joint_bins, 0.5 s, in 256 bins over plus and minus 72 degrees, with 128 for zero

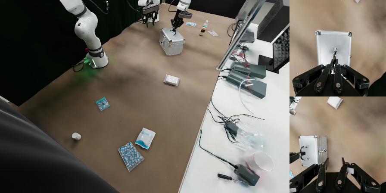R joints 28 -18 22 -139 8 133 87, 309 -145 273, 12 13 -98, -66 -73 -18, 50. L joints -23 27 -24 -95 -1 121 -2, 466 40 196, -14 -15 -98, -65 -73 20, 12. Camera 823 -1099 768, -28 49 -82, 86 52 1

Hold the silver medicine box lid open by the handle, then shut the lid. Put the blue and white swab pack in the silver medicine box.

128 128 128 128 128 128 128 146 128 128 128 128 128 128 128 1
